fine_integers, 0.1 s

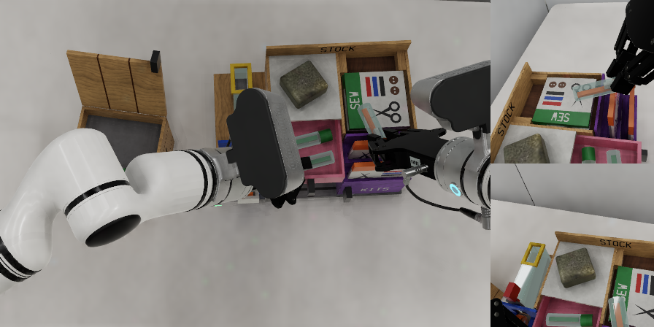R 409 -141 192, 44 34 -83, 38 -91 -17, 16. L 386 -49 156, 32 -57 -75, -94 -29 -18, 0. Camera 165 10 905, 28 1 -96, 5 -100 0
40868,-14101,19229,-27308,-4853,-7480,1575,38586,-4877,15597,21265,-16859,9366,0

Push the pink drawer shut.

40590,-12250,18922,-26618,-4826,-7965,0,36790,-4632,14969,21206,-16554,9605,0
